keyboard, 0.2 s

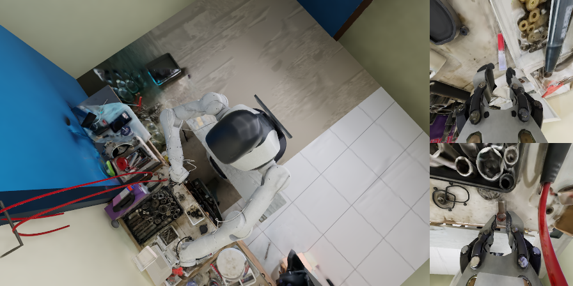R -268 1440 -11, -28 93 -23, -73 -5 68, 19. L -151 1412 -392, -5 100 -8, 6 -8 -100, 22. Camera 1453, 0 99 17, 100 0 0

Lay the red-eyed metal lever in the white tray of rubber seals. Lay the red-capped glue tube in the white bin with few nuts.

R> x16 L> a1 f9 s2 e1 j1 x1
